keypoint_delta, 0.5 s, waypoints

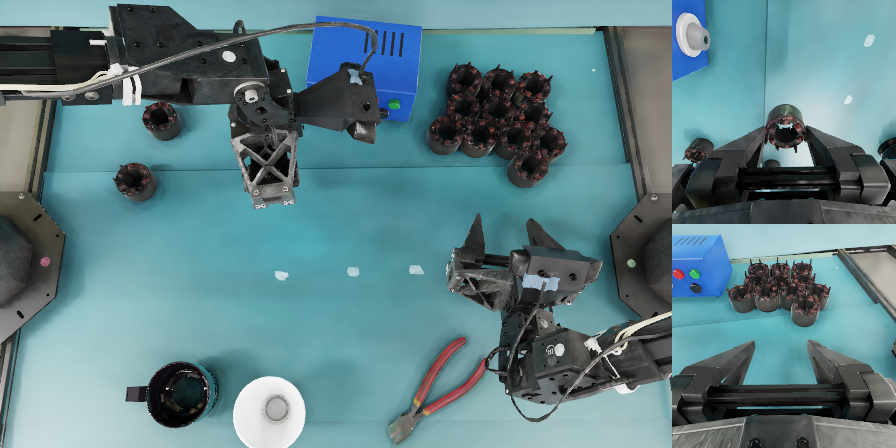R 220 624 178, 10 37 92, 99 2 -11, 64. L -77 574 241, 0 100 0, 14 0 -99, 46. Camera 677, 0 96 28, 100 0 0

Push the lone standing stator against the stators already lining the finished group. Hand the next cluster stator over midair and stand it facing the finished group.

R460488465455485490465484521 L572493471503501527504500475
